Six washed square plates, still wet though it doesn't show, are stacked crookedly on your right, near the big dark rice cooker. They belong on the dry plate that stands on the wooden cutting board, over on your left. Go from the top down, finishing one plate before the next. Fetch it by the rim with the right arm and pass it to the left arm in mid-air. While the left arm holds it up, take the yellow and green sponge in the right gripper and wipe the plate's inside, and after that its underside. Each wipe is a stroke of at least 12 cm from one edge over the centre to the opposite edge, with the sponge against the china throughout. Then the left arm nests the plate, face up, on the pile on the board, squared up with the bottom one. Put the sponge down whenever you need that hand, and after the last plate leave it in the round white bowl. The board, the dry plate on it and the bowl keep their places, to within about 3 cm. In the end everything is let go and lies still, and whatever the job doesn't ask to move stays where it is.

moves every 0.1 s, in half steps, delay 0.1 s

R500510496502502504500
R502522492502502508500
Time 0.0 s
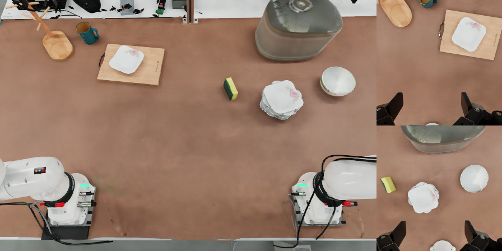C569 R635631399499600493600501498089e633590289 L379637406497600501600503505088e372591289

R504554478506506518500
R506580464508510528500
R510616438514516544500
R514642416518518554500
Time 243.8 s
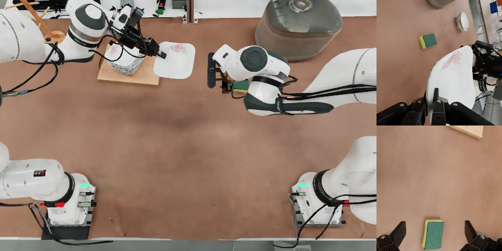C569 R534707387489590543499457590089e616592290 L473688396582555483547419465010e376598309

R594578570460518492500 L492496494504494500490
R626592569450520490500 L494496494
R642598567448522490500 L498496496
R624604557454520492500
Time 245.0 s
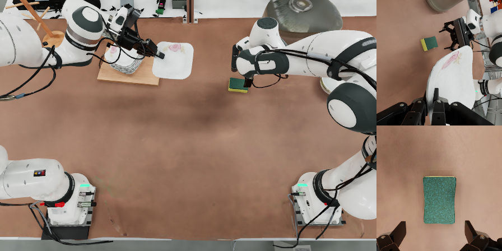C569 R567740402501600500512499599089e601605310 L472687395582556487549420464010e376596305

R498508508498506504500 L504502504
R500508506498506502500 L504502504
R500510504 L504500504
R500510504 L504498504
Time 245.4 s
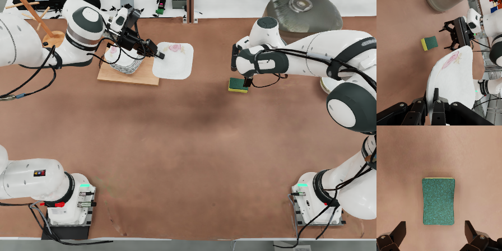C569 R567740403500600500514500599089e601605311 L472687395582556487549420465010e376596305

R500508504 L502498504
R500506502
hold
hold
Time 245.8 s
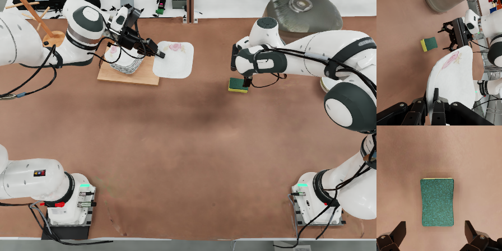C569 R567741403500600500515500599089e600606311 L472687396582555487548420465010e376596306

hold
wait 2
R502510500
R502520500
R502548500
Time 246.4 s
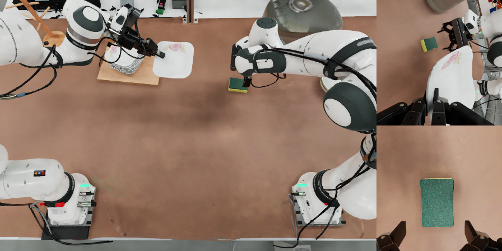C569 R567742403500600499515501599089e599607312 L472687396582555487548420465010e376596306

R502574502
R500586506
R500588508
R498566508
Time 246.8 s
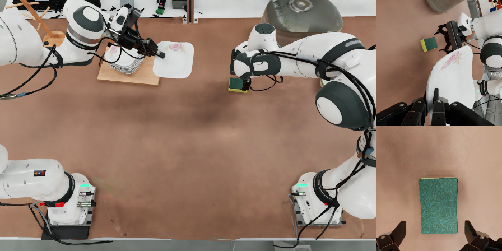C569 R568752402501600498515502599089e597610315 L472687396582555487548420465010e376596306

R496544510
R494520510
R492506510
R494498508
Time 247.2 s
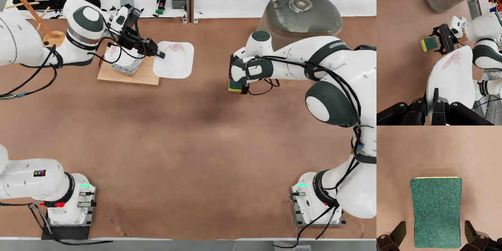C569 R568758403502600498515502599089e594614318 L472687396582555487548420465010e376596306

R494498506
R496500504504500502460
R496500502504500502460
R496500500502500502460
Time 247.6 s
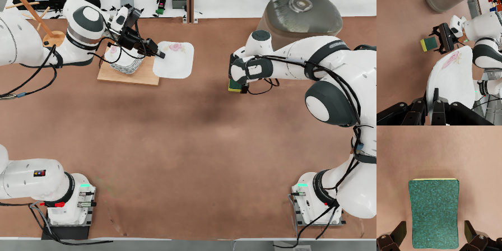C569 R567757403501600499515501599080e594614318 L472687396582555487548420465010e376596306

R500502498502500502460
R502502498500500502460
R502502496500500500460
R504500496500500500460
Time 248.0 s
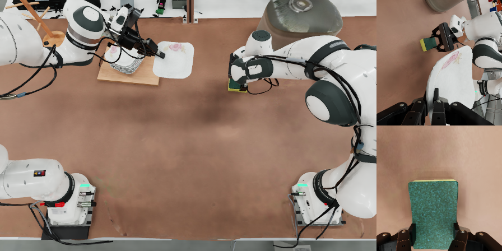C569 R567757404500600500515500599054e595614319 L472687396582555487548420465010e376596306

R502500494500500500460
R502500494
R502500494
R502498496
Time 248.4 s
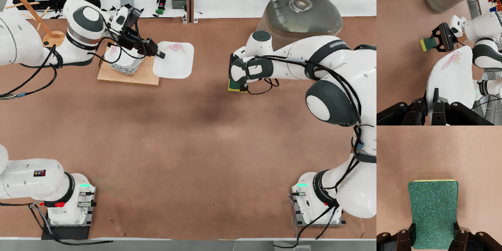C569 R567758404500600500515500599054e595614318 L472687396582555487548420465010e376596306

R502498496
R500488496
R500478496
R498448490502500506490
R494418482502500514490
R484372462506500534490
R476338442508500552490
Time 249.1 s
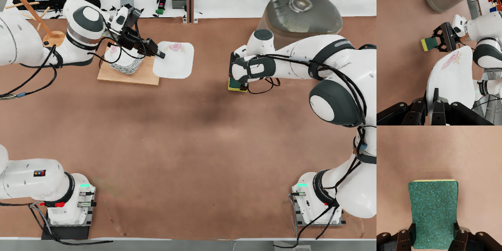C569 R565752403495600501515500599054e600609315 L472687396582555487548420465010e376596306

R470316414510500574490
R484352422508500558490
R484354412512500562490
R488396432510500546490
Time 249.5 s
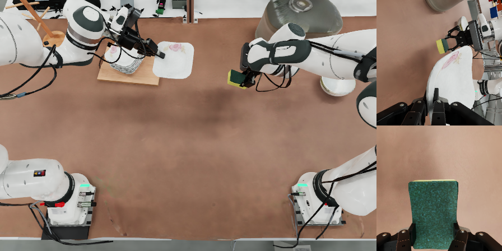C569 R561732395464593505516501599054e613598305 L472687396582555487548420464010e376596306

R474380418510500550490 L512500496
R462358404510500554490 L526500494
R450326386508498550490 L562500488
R449302374506498542490 L596500486
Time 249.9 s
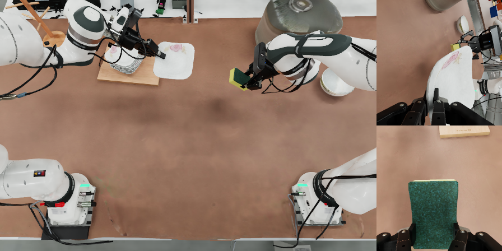C569 R557716385442581510517500599054e625592290 L474687395582555486548420464010e377596306

R447292368504498528490 L642500485
R445292366502500518490 L676502485
R439318380500500508490 L676504491
R434346396 L662508497498496496490
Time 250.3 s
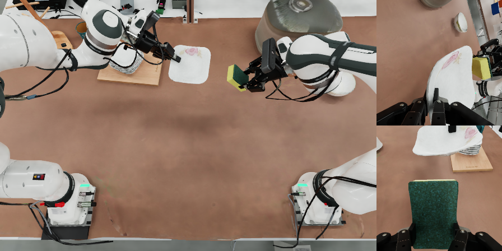C569 R545685366430570512516499599054e640590265 L495686389581557486549421463010e382598308

R436392428 L618510509496496496490
R436428456 L584510516496496496490
R448462484494500496490 L548508522498496496490
R454476504494500496490 L526504524498494498490
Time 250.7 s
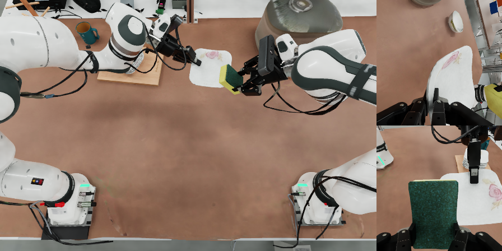C569 R536672355429569512516498599054e645592253 L510687387581556485548420463010e386602313

R466482512496500496490 L516502520498494498490
R474486516496502496490 L514502516
R478490516496502496490 L514502514
R480488514 L512502514
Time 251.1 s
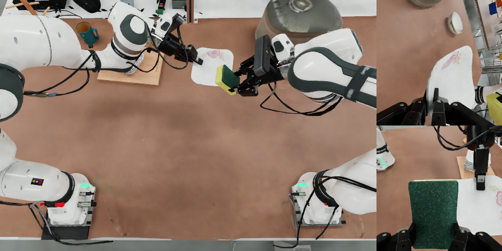C569 R534671355429569512515499599054e644592253 L510687388582556485548420464010e387603315

R480488514 L512504512
R480486514 L510504508
R482488512 L506502504
R486494508
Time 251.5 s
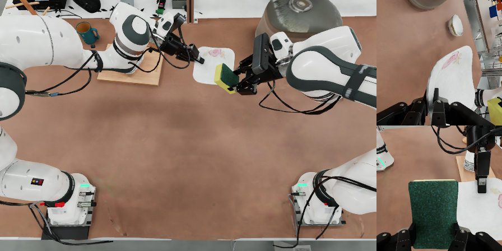C569 R533670357430570512516499599054e643592255 L512687389582555486548420465010e387603316

R492498502
L496498500
R502500496 L494498500
R504498494 L496498498
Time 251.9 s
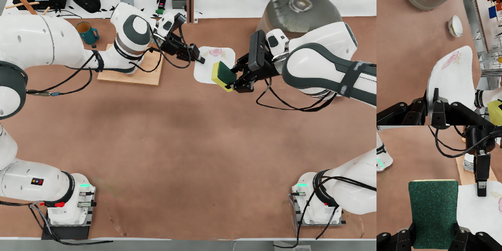C569 R531670357430571512516500599054e642591257 L512687390582555487548420465010e387604316

R504498494 L496500496
R504498496 L498500496
R504498496 L498500496
R504498496 L498500496
R504498496 L498500496
R504498496 L496500496
R492504504 L496500496
R480510510 L496500496
R456520524 L496500496
R434530538 L496500496
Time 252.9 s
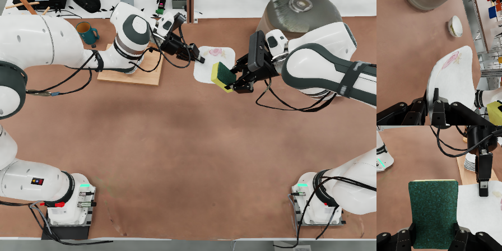C569 R530670357430571511516500599054e641591258 L512687390582555487548420465010e387604316

R424544548 L496500496
R420554552 L496500496
R432556546 L496500498
R446550538 L498498498
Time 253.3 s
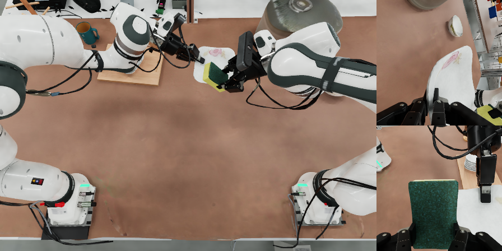C569 R522676361431572511516501599054e636589266 L512687390582555486548420465010e387604316

R462544528 L498498498
R472538520 L498498498
R480526516504500504490
R484518512 L500496500
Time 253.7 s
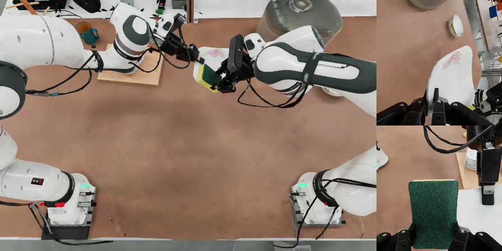C569 R519681363431572510516501599054e631589271 L511688389582556486549420465010e387604316

R488514520 L502492500
R492514528 L502492500
R498514544 L502494500
R504516558 L502496500
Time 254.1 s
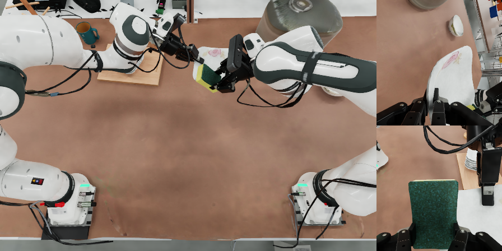C569 R519680363431572510515501599054e631589272 L511687390582556487549420465010e387604316

R512520576 L502498500490494500490
R518520586 L502500500482488502490
R522528600 L502500500470480504490
R526538610 L504500498462476506490
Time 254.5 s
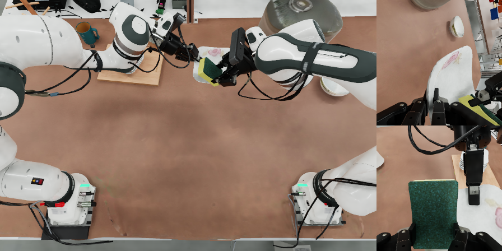C569 R521679372430571511517501599054e629589276 L511687390582556487551419472010e387603316

R523540620 L506498498458474506490
R519542624 L508494496456472506490
R507534624 L508494500458472506490
R495518622 L506498504460470506490
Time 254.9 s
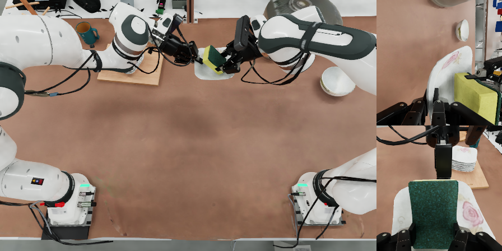C569 R525681387430571512518501598054e625590284 L511688389582556486556417497010e387603315

R494520612 L508496504466476504490
R490522602 L508498504472480504490
R492522590 L510498502482486500490
R494522580 L510498502490492500490
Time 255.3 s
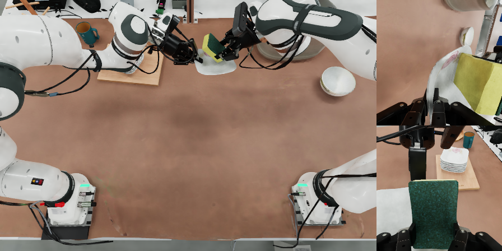C569 R525681400430571511517501598054e620592293 L510687389582556486558420516010e387603315

R496520570 L512496502494496498490
R496520564 L512496502
R500500558 L510496504
R502480554 L510496504
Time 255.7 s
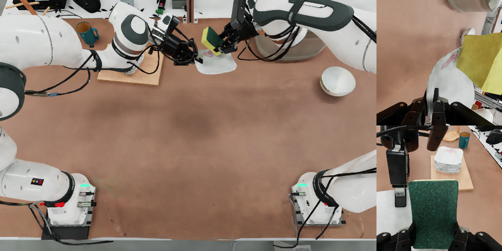C569 R525681407431571512517500599054e618594298 L510687389581556486558420518010e387603315

R508474538 L510496504
R512472522 L508498504
R526462498 L504502504490494498490
R540446480 L502502504482490498490
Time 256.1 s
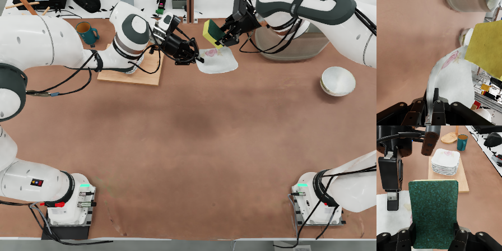C569 R526677411431571512516499599054e619594298 L512687389582555486557420520010e387603315

R564416458 L500504504458480494490
R582392442 L500504504438470490490
R584392424 L500506504412460486490
R578404410 L500512506394452484490
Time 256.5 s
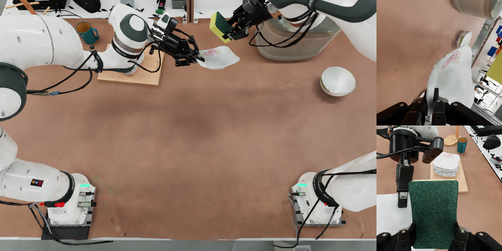C569 R535662408431571511515500599054e624592291 L512684389587547484549428549010e387604316

R544442398 L498516506380452483490
R514476392 L496520504372456485490
R476516386 L496518502366462485490
R447544384 L498514502362468483490
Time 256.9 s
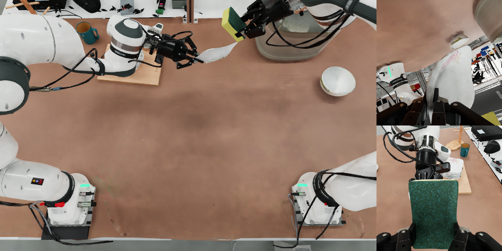C569 R539653394430570510515501599054e631589278 L512684389594529482526473593010e385606321

R429558384 L500512502362474483490
R420560386 L500512500360480483490
R422556390 L500510500358488483490
R426550396502504506490 L500508498358494481490
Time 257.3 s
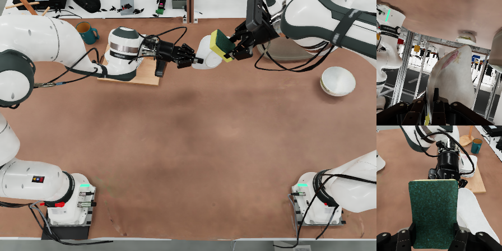C569 R527661377432573509514500599054e632589272 L512685389598508481514542590010e383611327

R440548414502506506490 L500506500358502481490
R452546432502506506490 L500504500358508481490
R468542456500506506490 L500502502358518479490
R480538476500506506490 L502498506360522479490
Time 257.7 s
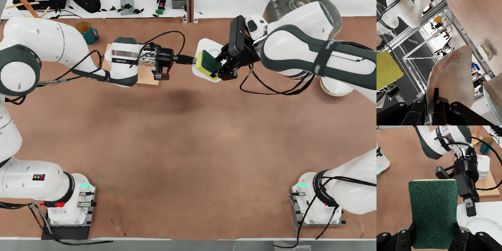C569 R518668366432572509514500599054e632589270 L512685388598490481518587546010e381618334

R490528492500506506490 L504496510374524479490
R492524500502504504490 L504496512388522480490
R494518502 L504494512416516482490
R492514504 L502492510438512484490
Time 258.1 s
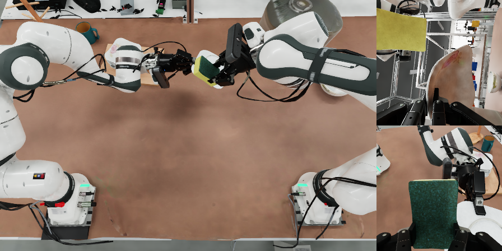C569 R517671364432572510515501599054e632589269 L512686388594470482526594478010e379627341

R492512504 L500490508462506488490
R492512504 L500488506478502490490
R492512504 L498488504488500492490
R492512504 L498490504492500494490
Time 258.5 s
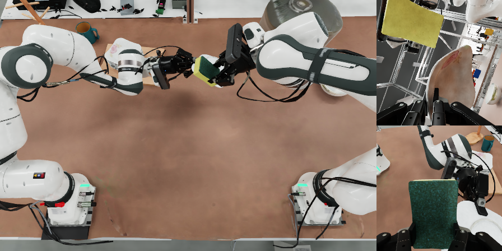C569 R517671364431572510515501599054e632589269 L512686389593466484527590465010e379630343

R492512502 L498490502494500494490
R496510502 L498492502494500494490
R498506504 L498496502494500494490
R500502504
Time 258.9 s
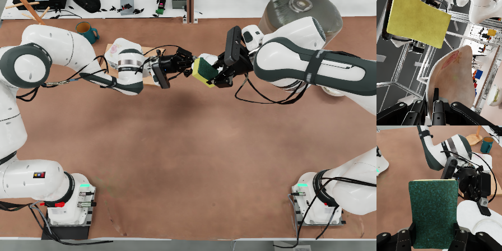C569 R516673364431571511516500599054e631589270 L512684390592463485529588464010e378631344

R502498504 L500506498
R502496502 L502506496
R502496502 L502502496
R500496500 L502500496
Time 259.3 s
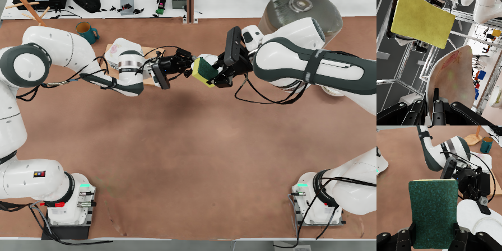C569 R516673364431571511516500599054e631589270 L512685390591461486531587461010e377633345

R500496500 L502500496
R498496500 L502502496
R500496500 L502504494
R498496500 L502504494
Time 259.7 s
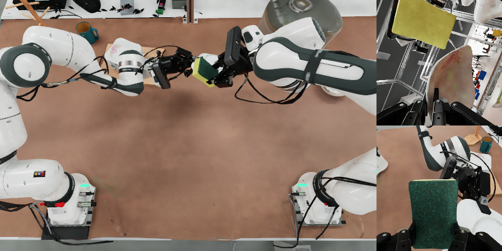C569 R516673364431571511516500599054e631589270 L512684390591461486531587462010e377633345

R498496498 L502504496
R498496498 L500502498
R498496498 L500502498
R500496500
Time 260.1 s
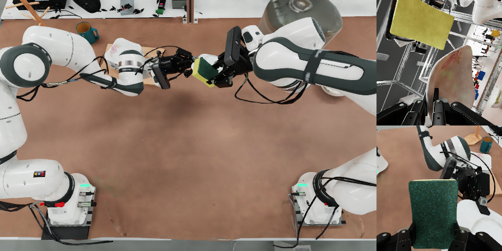C569 R516673364431571511516500599054e631589270 L512685390591462485530587462010e377633345

hold
hold
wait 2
R504518500
R506538502
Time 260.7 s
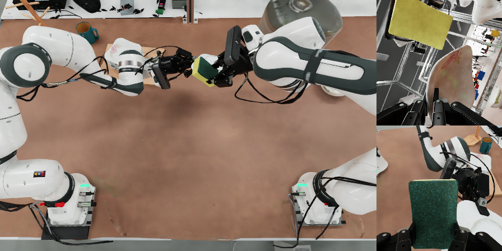C569 R516672364430571511516500599054e631589270 L512685390591462485530588462010e377633345

R504556502
R500574502
R500564504
R500546504
